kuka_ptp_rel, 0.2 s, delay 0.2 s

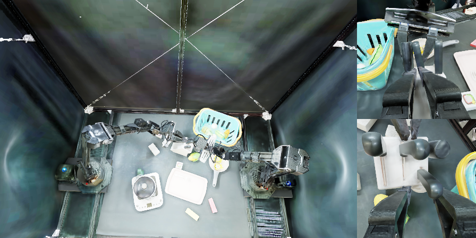R joints -19 -5 51 65 -16 -68, 177 -106 102, 46 63 -63, 87 -44 20, 26. L joints 38 23 20 74 -56 -43, 184 -42 145, -27 -93 -23, -96 29 -4, 2. Camera -212 12 1258, 43 -1 -90, 3 -100 3

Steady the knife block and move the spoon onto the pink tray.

R: PTP_REL {A1 -0.07, A2 0.04, A3 0.01, A4 -0.33, A5 0.02, A6 0.27}
R: GRIP(19.3)
L: PTP_REL {A1 -0.03, A2 0.02, A3 0.00, A4 -0.05, A5 0.02, A6 0.03}
L: GRIP(2.0)
